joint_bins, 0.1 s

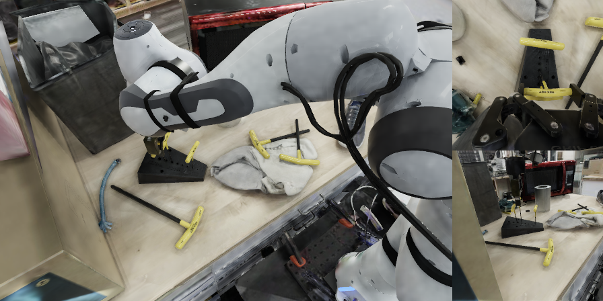R joints 27 17 -2 -105 1 122 -20, 568 270 139, 0 0 -100, -69 73 0, 79. Camera 110 383 760, 46 -31 -83, -57 -82 0

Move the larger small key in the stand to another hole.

128 128 128 128 128 128 128 110
